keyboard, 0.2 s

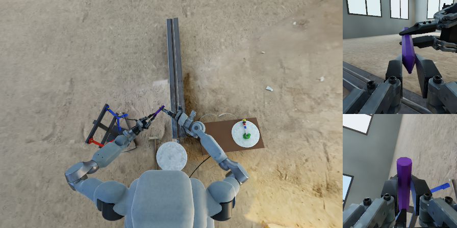R -84 1122 474, -84 12 53, 28 93 23, 16. L -128 1143 436, 76 -17 63, 64 0 -77, 16. Camera 1516, -1 93 36, 100 1 0

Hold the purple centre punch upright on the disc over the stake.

R> a1 x16 L> z24
